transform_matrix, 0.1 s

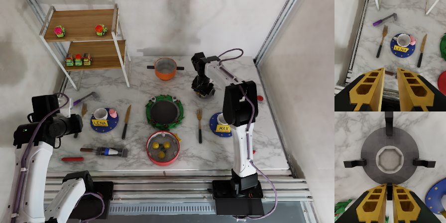R 463 -199 53, 13 -10 -99, -58 -81 1, 8. L 220 342 200, 55 10 -83, 18 -98 0, 21. Camera -109 -6 850, 50 -1 -86, -1 -100 1
right matrix: 0.803 -0.581 0.128 0.463 -0.572 -0.814 -0.104 -0.199 0.165 0.010 -0.986 0.053; gripper: 0.008
left matrix: 0.819 0.179 0.545 0.220 0.150 -0.984 0.098 0.342 0.554 0.002 -0.833 0.200; gripper: 0.021

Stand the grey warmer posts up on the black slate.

right matrix: 0.801 -0.582 0.140 0.464 -0.573 -0.814 -0.101 -0.199 0.173 0.001 -0.985 0.059; gripper: 0.002
left matrix: 0.819 0.179 0.545 0.220 0.150 -0.984 0.098 0.342 0.553 0.002 -0.833 0.199; gripper: 0.022
